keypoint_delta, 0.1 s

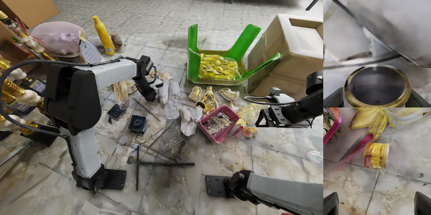R 416 405 150, 0 100 0, 100 0 -4, 74. L -82 509 369, 17 98 10, 59 -2 -80, 57. Camera 541, -2 87 50, 100 2 0

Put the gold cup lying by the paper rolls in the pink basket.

R500500500505500500496499501 L504505498495502507501500497
